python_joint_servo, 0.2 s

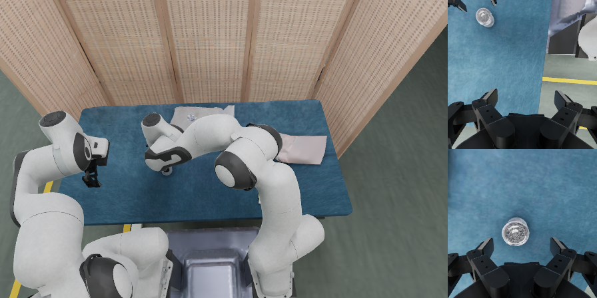R joints 24 29 22 -111 -14 138 85, 438 200 110, 0 2 -100, -97 -25 0, 85. L joints 11 -42 15 -154 10 110 60, 287 397 312, -3 -1 -100, -100 -5 3, 85. Camera -171 -34 1225, 51 -3 -86, -5 -100 1
right.servo_j([0.419, 0.514, 0.391, -1.929, -0.250, 2.407, 1.486])
right.gripper.move(0.085)
left.servo_j([0.184, -0.729, 0.254, -2.681, 0.179, 1.927, 1.045])
left.gripper.move(0.085)

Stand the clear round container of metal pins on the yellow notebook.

right.servo_j([0.454, 0.562, 0.368, -1.867, -0.281, 2.376, 1.517])
